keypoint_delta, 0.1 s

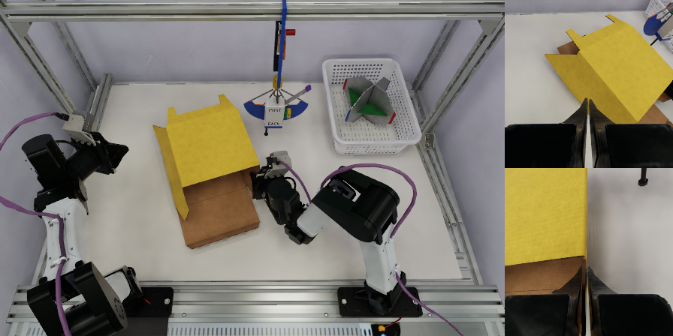R -3 887 512, -39 17 90, 89 32 32, 2. L -325 722 494, 42 26 87, 90 -26 -35, 0. Camera 954, -1 86 51, 100 1 0

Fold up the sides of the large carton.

R539501498469509476459498481 L514512507538496474534496486
